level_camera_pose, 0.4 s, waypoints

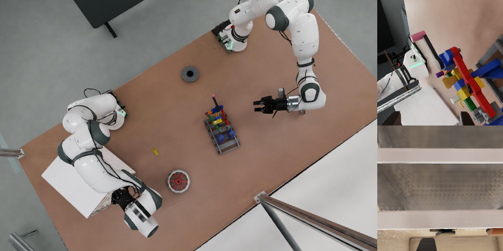R -423 1206 -114, -71 45 54, -60 1 -80, 0. L 387 1230 342, -93 37 1, 34 84 -43, 56. Camera 1466, -1 98 18, 100 1 0
R394802221429545554440501420000 L597807335407537501534584457056

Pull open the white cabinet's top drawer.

R394805225437557552438503422000
